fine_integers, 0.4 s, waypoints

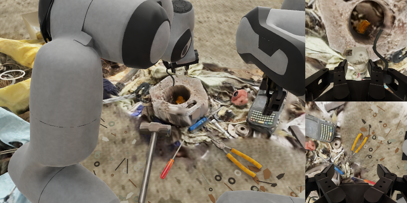R 337 -211 314, 2 -1 -100, -100 0 -2, 85. L 623 38 142, 29 -3 -96, -33 93 -13, 40. Camera -196 -8 850, 66 12 -74, 18 -98 0
33725,-21064,31350,-22177,22151,-268,8493,62257,3778,14249,-5105,28123,-1166,4004

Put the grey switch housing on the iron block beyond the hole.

33721,-21065,31345,-22178,22152,-267,8495,64203,3078,10994,-5171,27911,-1561,4008
